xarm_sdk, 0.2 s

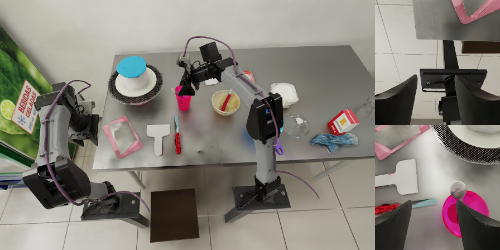R 432 7 207, 9 88 -47, 99 -13 -5, 60. L 201 371 180, 13 0 -99, 2 -100 0, 50. Camera -169 12 890, 51 -3 -86, -6 -100 0
right.set_servo_cartesian([431.7, 7.2, 207.2, -174.1, -61.8, 77.4])
right.set_gripper_position(587)
left.set_servo_cartesian([201.1, 371.4, 179.7, 179.9, -7.4, 0.9])
left.set_gripper_position(492)

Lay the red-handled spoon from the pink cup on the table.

right.set_servo_cartesian([454.0, -2.2, 206.6, -191.6, -66.9, 101.8])
right.set_gripper_position(583)
left.set_servo_cartesian([201.4, 371.3, 179.5, 179.8, -7.3, 0.9])
left.set_gripper_position(488)
